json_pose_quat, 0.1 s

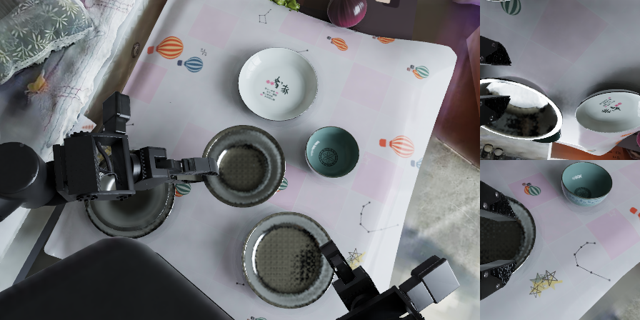R 262 -160 98, 39 26 -88, -46 -78 -43, 24. L 314 123 102, 41 -59 -70, 39 -58 71, 7. Camera 167 -12 902, 23 10 -97, 41 -91 0
{"right": {"position": [0.262, -0.160, 0.098], "rotation": [0.185, -0.929, 0.278, -0.157], "gripper": 0.024}, "left": {"position": [0.314, 0.123, 0.102], "rotation": [0.369, 0.881, 0.272, 0.116], "gripper": 0.007}}

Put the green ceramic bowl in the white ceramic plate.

{"right": {"position": [0.301, -0.158, 0.107], "rotation": [0.161, -0.933, 0.265, -0.181]}, "left": {"position": [0.292, 0.094, 0.104], "rotation": [0.371, 0.888, 0.251, 0.103], "gripper": 0.000}}
